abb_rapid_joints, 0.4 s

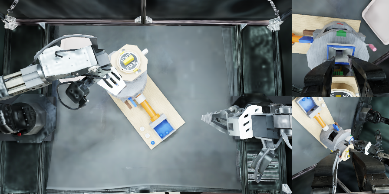R joints 0 -38 22 0 62 -100, 3 -164 352, 1 68 -73, -18 72 67, 18. L joints 21 3 -1 0 86 154, 136 110 217, 1 0 -100, 70 72 0, 24. Camera 7 6 846, 10 -2 -99, 0 -100 2
T_ROB_R: MoveAbsJ [0.0,-37.9,22.0,-0.1,61.8,-99.6], vmax, fine, tool0;
T_ROB_R: g_MoveTo 17.6;
T_ROB_L: MoveAbsJ [20.7,3.3,-0.6,0.1,85.9,154.1], vmax, fine, tool0;
T_ROB_L: g_MoveTo 24.1;

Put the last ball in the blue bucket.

T_ROB_R: g_MoveTo 18.4;
T_ROB_L: MoveAbsJ [16.2,4.0,-5.8,0.1,90.5,154.5], vmax, fine, tool0;
T_ROB_L: g_MoveTo 25.0;
